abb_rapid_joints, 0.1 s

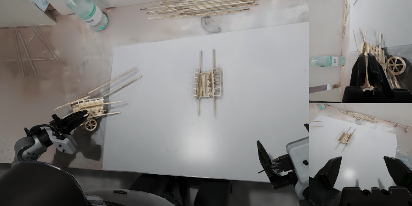R joints 10 -38 -68 -50 14 74 85, 175 -275 179, 74 33 -58, 40 -92 -1, 82. L joints 14 48 28 0 8 -51 -50, 215 221 80, 62 -61 -49, -62 0 -79, 4. Camera 145 -187 685, 16 31 -94, 7 -95 -30
T_ROB_R: MoveAbsJ [9.7,-37.6,-68.0,-49.6,14.3,73.8,84.6], vmax, fine, tool0;
T_ROB_R: g_MoveTo 81.8;
T_ROB_L: MoveAbsJ [13.7,48.1,27.9,0.0,8.1,-51.2,-50.4], vmax, fine, tool0;
T_ROB_L: g_MoveTo 4.3;

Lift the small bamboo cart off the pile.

T_ROB_L: MoveAbsJ [13.7,48.3,27.4,-0.4,7.9,-50.3,-50.7], vmax, fine, tool0;
T_ROB_L: g_MoveTo 0.0;
